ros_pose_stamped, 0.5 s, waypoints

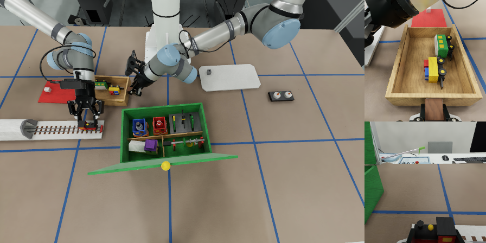R 502 -351 57, 86 -1 -51, -1 -100 0, 62. L 321 -185 37, -5 -64 -76, -100 7 0, 27. Camera 804 7 707, -41 7 -91, 6 100 5
right_pose: {position: {x: 0.5018, y: -0.3514, z: 0.0572}, orientation: {x: 0.868, y: -0.003, z: 0.497, w: 0.003}}
right_gripper: {position: 0.0619}
left_pose: {position: {x: 0.3213, y: -0.1845, z: 0.0366}, orientation: {x: 0.639, y: -0.688, z: 0.233, w: 0.252}}
left_gripper: {position: 0.0272}

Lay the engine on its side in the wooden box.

right_pose: {position: {x: 0.4532, y: -0.3505, z: 0.1159}, orientation: {x: 0.958, y: -0.014, z: 0.287, w: -0.001}}
right_gripper: {position: 0.0221}
left_pose: {position: {x: 0.3212, y: -0.1845, z: 0.0365}, orientation: {x: 0.640, y: -0.688, z: 0.232, w: 0.251}}
left_gripper: {position: 0.0000}
